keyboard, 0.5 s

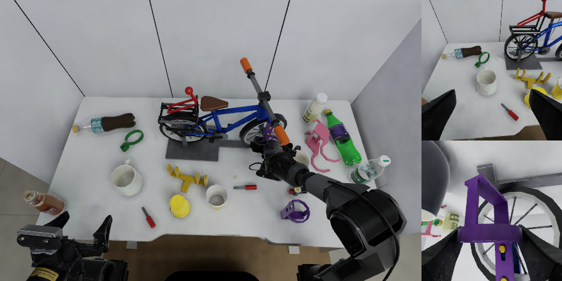R 200 736 401, 17 71 68, -97 0 25, 72. L -301 579 115, 9 48 87, 100 -1 -9, 100. Camera 850, -1 87 49, 100 1 0

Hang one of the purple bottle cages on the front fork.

R> f3 w1 q1 x14
